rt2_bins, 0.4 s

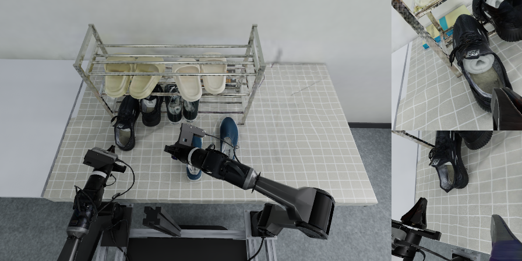R 192 45 262, 45 57 -69, 7 -79 -61, 23. L 215 300 182, 93 3 -37, -16 -87 -47, 0. Camera -92 -38 930, 48 2 -88, 5 -100 0

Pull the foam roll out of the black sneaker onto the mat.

0 128 128 128 128 128 128 199 132 129 119 105 129 137 149
